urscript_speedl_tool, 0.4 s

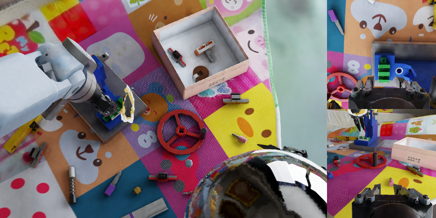R 237 1079 338, -77 37 52, 55 -4 83, 28. L -132 1006 435, 21 96 19, -67 0 74, 46. Camera 1113, 0 92 39, 100 0 0

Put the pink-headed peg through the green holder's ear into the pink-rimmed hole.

speedl(in_tool([-0.025, 0.018, -0.002, -0.02, -0.08, 0.08]), a=5) # right
rq_move(184) # right
speedl(in_tool([0.001, 0.000, 0.000, 0.00, 0.00, 0.00]), a=5) # left
rq_move(139) # left
